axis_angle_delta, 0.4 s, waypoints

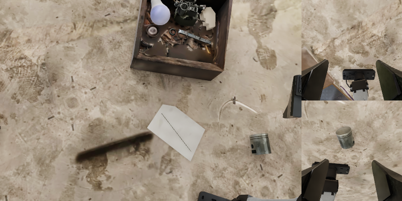R 291 -448 207, 15 -3 -99, 18 -98 6, 79. L 269 447 310, 44 -1 -90, 0 -100 2, 87. Camera 11 3 866, 27 -9 -96, 30 -94 17

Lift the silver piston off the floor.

right position: -4.9 0.7 -11.3; rotation: -0.16 0.91 0.39 30.4; gripper: 7.8
